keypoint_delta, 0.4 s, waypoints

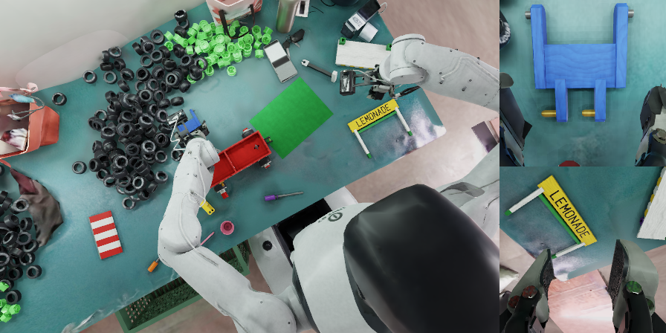R 378 1006 290, -1 100 0, 3 0 100, 50. L -225 1233 192, -28 82 49, 87 0 50, 102. Camera 1265, 0 100 4, 100 0 0

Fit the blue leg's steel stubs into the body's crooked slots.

R500500500500500496500500505 L493519511505502501497501496
